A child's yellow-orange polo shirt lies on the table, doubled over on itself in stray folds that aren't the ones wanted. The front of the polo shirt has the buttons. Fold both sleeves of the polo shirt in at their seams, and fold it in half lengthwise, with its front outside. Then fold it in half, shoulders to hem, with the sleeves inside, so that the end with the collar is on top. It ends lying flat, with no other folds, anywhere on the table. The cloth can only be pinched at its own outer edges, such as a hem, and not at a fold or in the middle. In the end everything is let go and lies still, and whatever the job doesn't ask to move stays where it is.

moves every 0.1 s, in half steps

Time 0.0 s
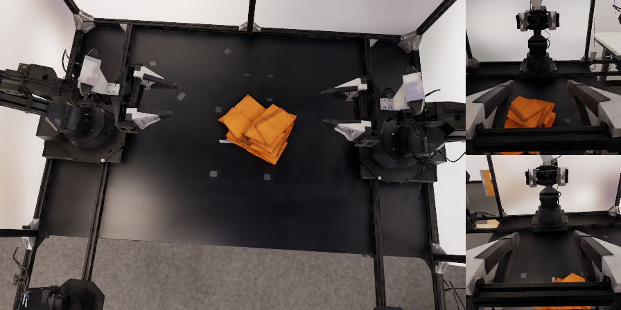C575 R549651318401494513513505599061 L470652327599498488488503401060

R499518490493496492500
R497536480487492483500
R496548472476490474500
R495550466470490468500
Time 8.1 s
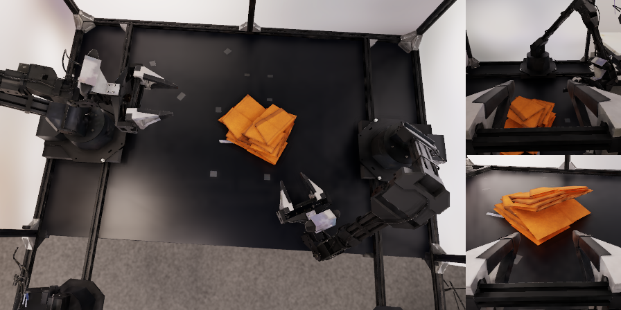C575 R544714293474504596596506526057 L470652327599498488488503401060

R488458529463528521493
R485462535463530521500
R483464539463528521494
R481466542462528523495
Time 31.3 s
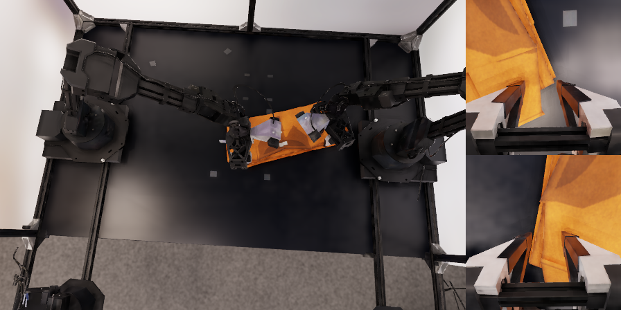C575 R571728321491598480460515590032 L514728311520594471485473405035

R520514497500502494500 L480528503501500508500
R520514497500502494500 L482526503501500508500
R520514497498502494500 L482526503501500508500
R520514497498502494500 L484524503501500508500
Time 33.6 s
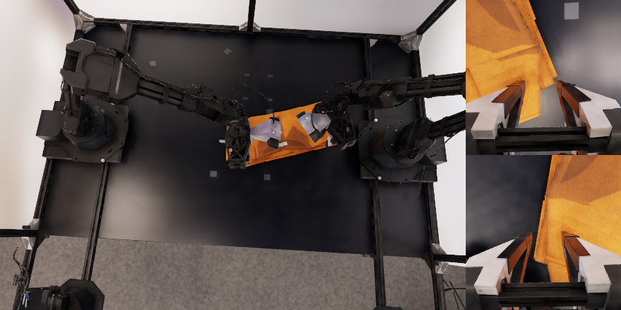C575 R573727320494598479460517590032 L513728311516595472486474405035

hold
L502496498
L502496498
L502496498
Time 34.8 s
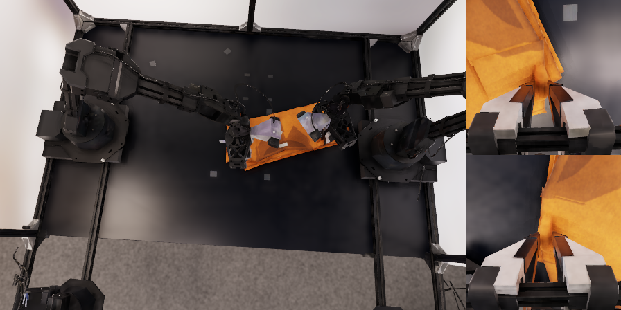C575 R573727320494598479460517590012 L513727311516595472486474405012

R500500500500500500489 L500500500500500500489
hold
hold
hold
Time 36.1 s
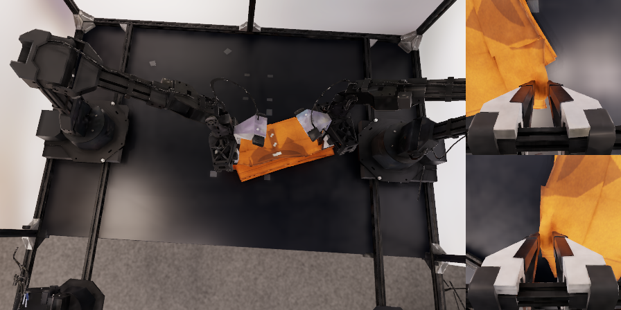C575 R565710310486595472469522592012 L505709303528590466485469406012

R456400425475522510490 L442414452479488482490
R458400423475524508490 L443416456477486488490
R458404427474524502490 L445422458475490494490
R458406427474520500490 L447428460474492500490
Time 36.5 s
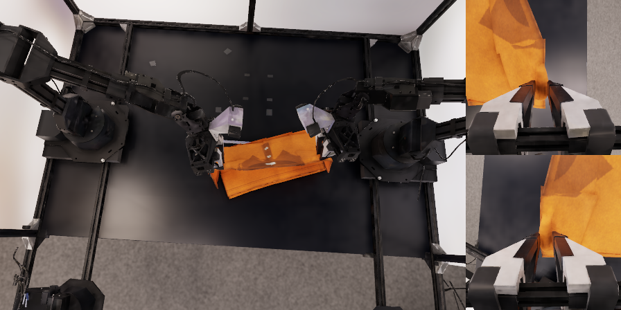C575 R558695299478590463482533593011 L497695297539582458488459410012

R461420439478514498490 L453444465478496504490
R466432446482510497490 L459456467482500507490
R477460466490504499490 L474482478490504507490
R489484481 L487500487494504504490
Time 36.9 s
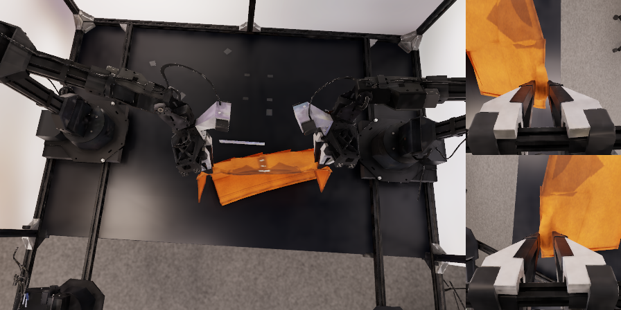C575 R553684291476586456491544590011 L490685292539577449491448415012

R495496490 L496508494
R495496492 L498512496
R495496492 L498512498
R495498492 L498514500
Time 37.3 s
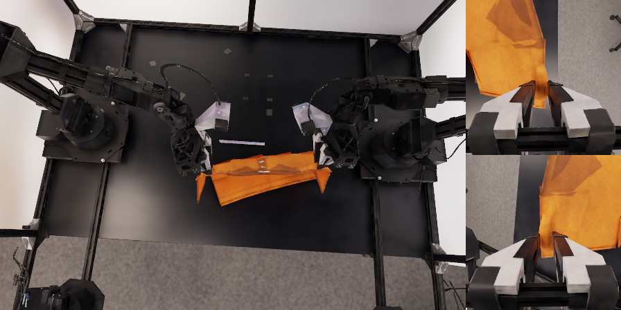C575 R553683291476586455491544589011 L490684291539576448491447415012

R498500494 L498512500
L500510500
L500508500
L500506500
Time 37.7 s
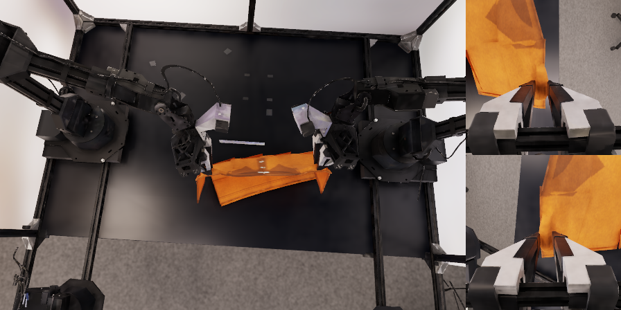C575 R552683290476586455490544589011 L490686291538577448490448415012

hold
hold
hold
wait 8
R485476481492502497490 L485476489494502502490
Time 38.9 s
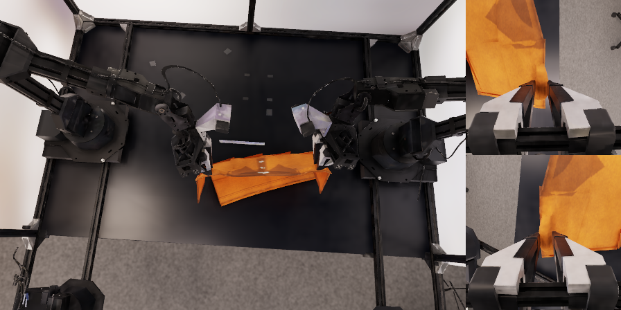C575 R552683290476586454491545589011 L489686291537577448490448415012

R469452462486506495490 L470452476486506505490
R458430445479506494490 L457426465480510505490
R453422437477506494490 L455408457476512504490
R453416437478506496490 L455404455476512504490
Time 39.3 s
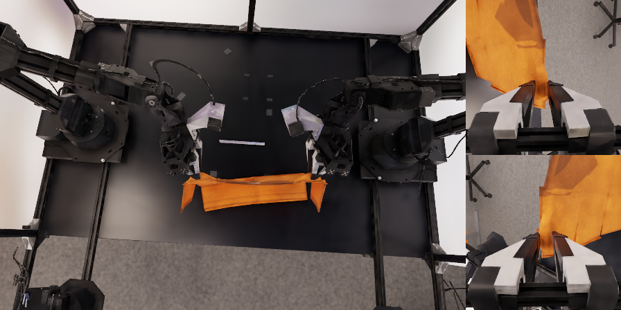C575 R545672281477581446497555583011 L482676286530573439489439422012

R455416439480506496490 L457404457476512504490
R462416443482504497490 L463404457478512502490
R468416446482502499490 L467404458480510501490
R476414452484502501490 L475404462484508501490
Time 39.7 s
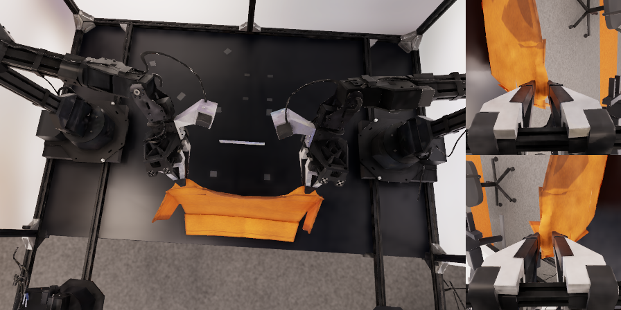C575 R538658271477575438502564577007 L476662279524566429487430430008

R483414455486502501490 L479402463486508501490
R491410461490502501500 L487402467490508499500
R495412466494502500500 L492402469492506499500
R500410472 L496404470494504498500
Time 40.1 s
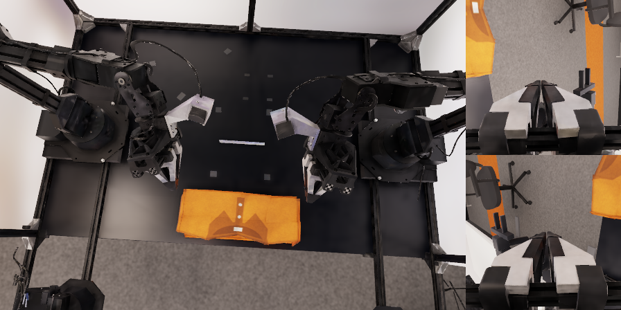C575 R535643265476571434504569573000 L474647274522562425485426435000

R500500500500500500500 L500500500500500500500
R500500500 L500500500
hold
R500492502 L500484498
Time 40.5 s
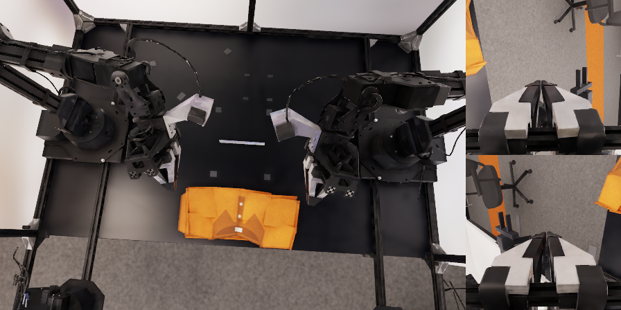C575 R535642264477571434504568573000 L474646273521563425485426434000

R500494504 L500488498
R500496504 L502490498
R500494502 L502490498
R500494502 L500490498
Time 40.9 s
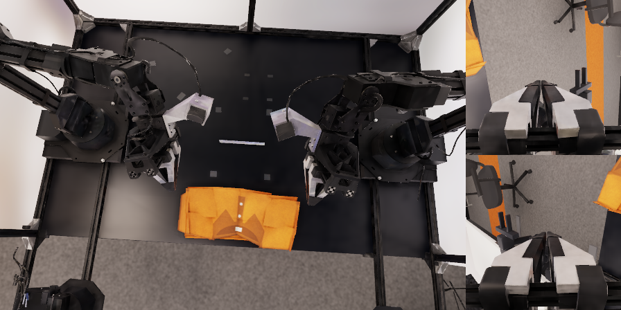C575 R535642264476572434504568573000 L474646273522563425485426434000

R500496502 L500494498
hold
hold
hold
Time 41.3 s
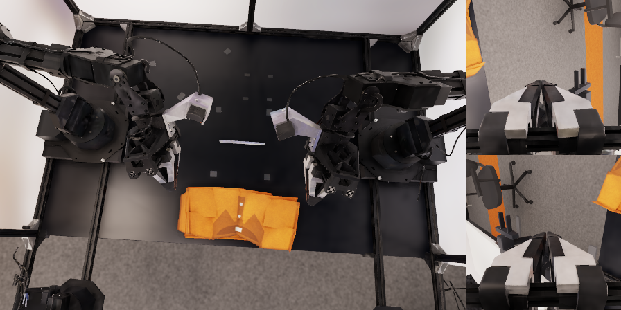C575 R535642264476572434504568573000 L474645273522562425485426434000

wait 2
R499522492504502500533 L501522490504500504533
R497544482508504501533 L505546482509498507533
R498568470516506499524 L506570471517498509524
R501584462520506499505 L506584469523496508505
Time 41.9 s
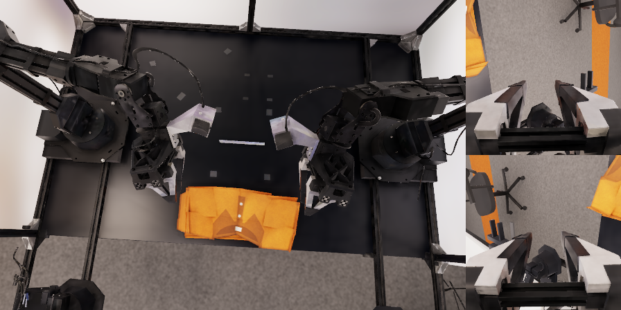C575 R534648261473575440506564577032 L475651270521567429488430430032

R501584464522504498500 L506584471525496508500
R499586464524504498500 L506586471526496504500
R497590464526506498500 L508588471526496502500
R497594464526506498500 L508588471526496502500
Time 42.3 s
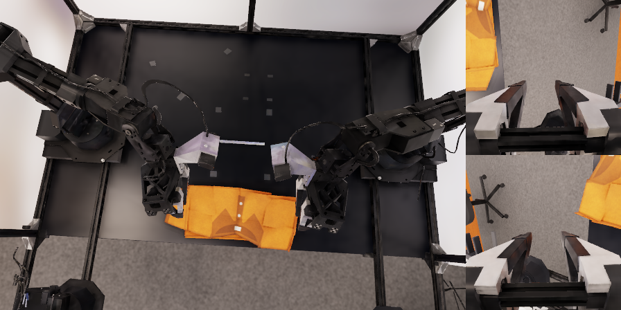C575 R533660255470582451509554584032 L476664265521577440491440420032

R497594464524506498500 L508588473526498500500
R497596466526506498500 L508588473526498496500
R498596468526506498500 L506586473526500496500
R500596468526504498500 L504586476526500494500
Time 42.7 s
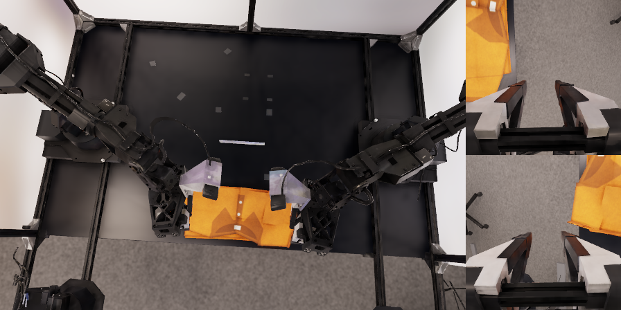C575 R532673249468587464513542590032 L478677260523584452492452413032

R502596470528504498500 L506586477525500492500
R500592474528504498500 L506584477523502490500
R503566484520502499500 L503556488518502493500
R503558488518502499500 L502550494516502493500
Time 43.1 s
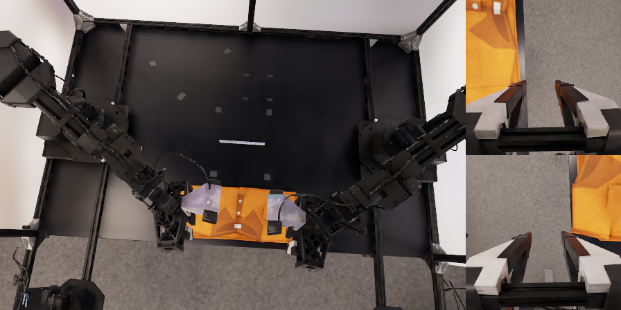C575 R531685244468591475517531594032 L479688256527588461490463408032

R501556492518504501500 L502548498514502493500
R503558490518502499500 L500550496514502493500
R503548490514500501500 L500544496512502495500
R504540496512500499500 L498536498510502495500
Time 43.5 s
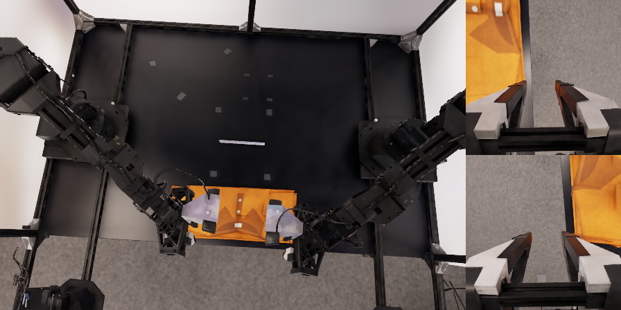C575 R531692243467593483519524595032 L480695254530589466488468406032

R502534498510500499500 L498530502508502497500
R504532500510500499500 L498526504508502497500
R504528498508500501500 L498524506508502497500
R506526498508500499500 L496524506508500497500
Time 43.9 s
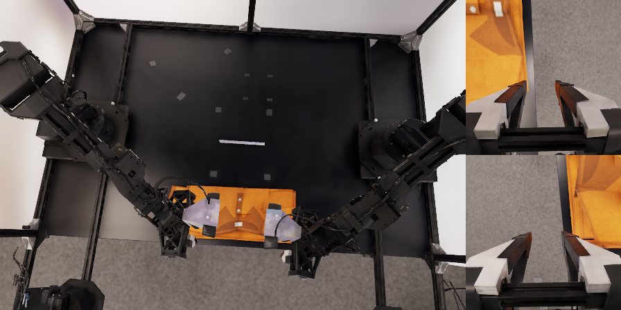C575 R530696242467593487520521596032 L480698254531590469487471405032

R506526500508498499500 L496524504506500498500
R506526502508498499500 L494524504506502500500
R504518502 L496516506
R506514502 L496512506
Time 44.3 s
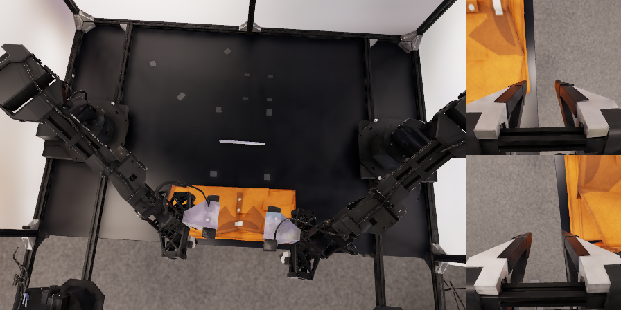C575 R530698242467594489520519596032 L480700254531590470487473405032

R506512502 L496508506
R506512502 L496506506
R506510502 L496504506
R506512504 L496504506
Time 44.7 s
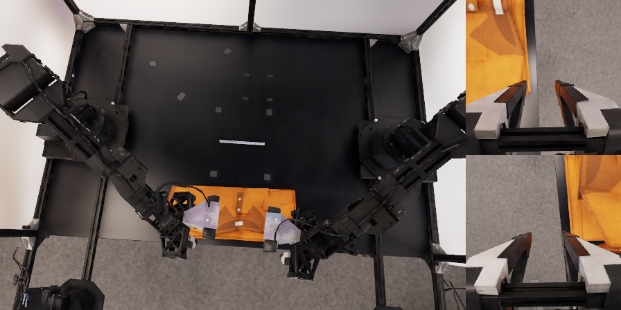C575 R530698242467594489520518596032 L480701254531590471487473404032

R506510502 L496504506
R506508502 L498502504
R504504502
hold
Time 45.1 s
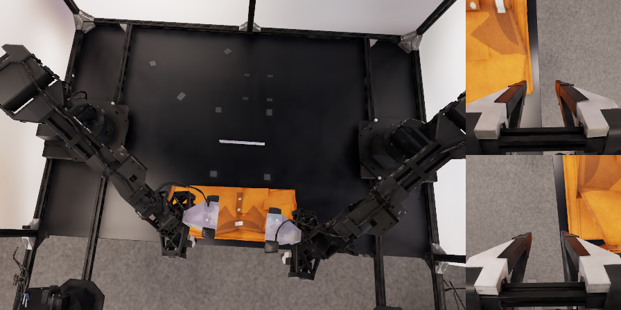C575 R531700242467594490520517597032 L480701255531591471487474404032

hold
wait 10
R497500518489494493500 L498518502500504500500
R495502535477488488500 L498538502502508500500
R486498551469488482500 L498562504502512500500
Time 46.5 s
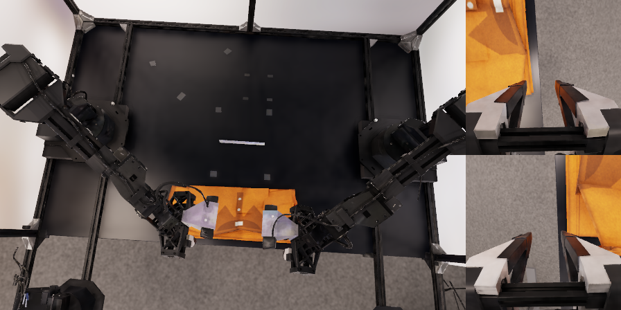C575 R532701244474595482513522597032 L479704254531590470483474405032

R482492557467490482500 L499584508502514502500
R487492541473494486500 L499574508502510502500
R493492535473494486500 L501568512502506500500
R494492533473490484500 L503564514502506500500
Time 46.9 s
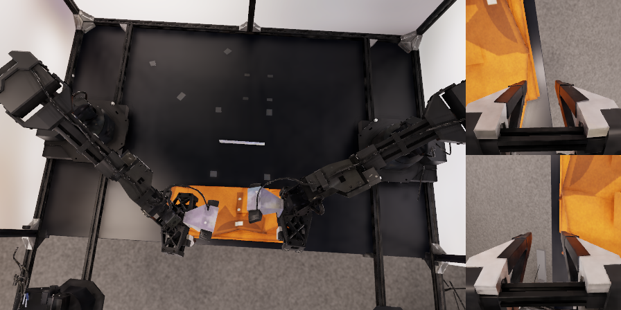C575 R531701252485593466508536593032 L479714254530590468476474406032

R494494533475492486500 L503560512502506500500
R491500537477494484500 L503550512502504502500
R492504531479492486500 L503542510502504502500
R492504527479492486500 L503536510
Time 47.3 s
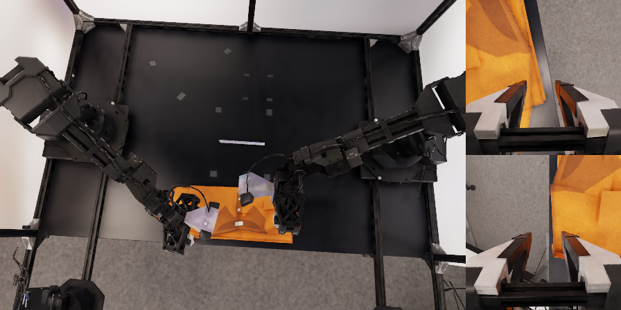C575 R531702257496589454506546588032 L479720254529590467472475408032

R488500523481494489500 L503532512
R487498517483494491500 L503524510
R487498513483494493500 L503518510
R487502511483494493500 L503516512
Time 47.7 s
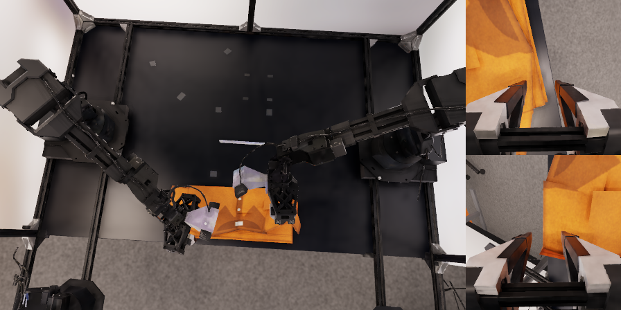C575 R531703260504584446505553584032 L479722254529590466471475408032

R487500513483494493500 L503514512
R487500511486496495500 L503514510
R488498507490498499500 L503510508
R488494501 L500508504
